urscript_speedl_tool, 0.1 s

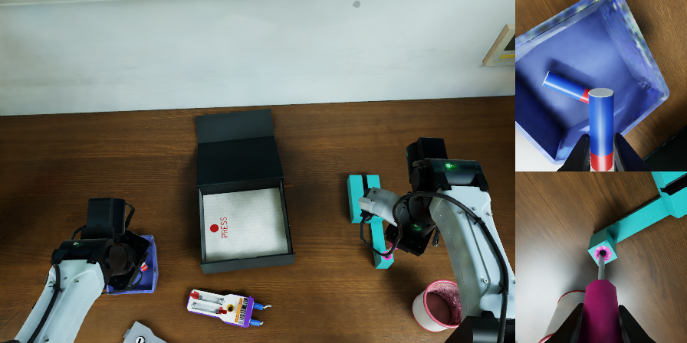R 262 781 267, 0 100 -1, 53 1 85, 21. L -262 850 249, 1 96 27, 44 -24 86, 13. Camera 941, -1 88 47, 100 1 0

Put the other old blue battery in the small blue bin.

speedl(in_tool([0.000, 0.000, 0.000, 0.00, 0.00, 0.00]), a=5) # right
rq_move(237) # right
speedl(in_tool([0.001, -0.006, 0.002, 0.05, -0.03, -0.01]), a=5) # left
rq_move(255) # left
